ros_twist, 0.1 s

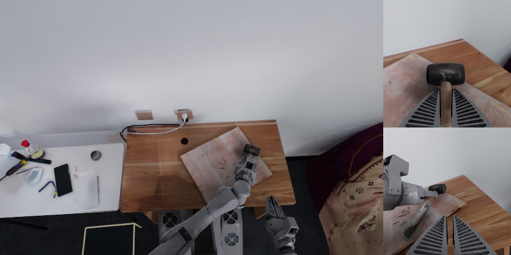R 316 -330 89, 93 -3 -37, -14 -95 -29, 11. L 543 -277 41, 71 -36 -61, -45 -89 0, 21. Camera 80 50 1302, 47 -2 -88, -6 -100 -1

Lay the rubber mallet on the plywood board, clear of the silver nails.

right_twist: {linear: {x: 0.000, y: 0.000, z: 0.000}, angular: {x: 0.00, y: 0.00, z: 0.00}}
right_gripper: {position: 0.012}
left_twist: {linear: {x: -0.004, y: 0.003, z: -0.007}, angular: {x: 0.00, y: 0.00, z: 0.00}}
left_gripper: {position: 0.000}
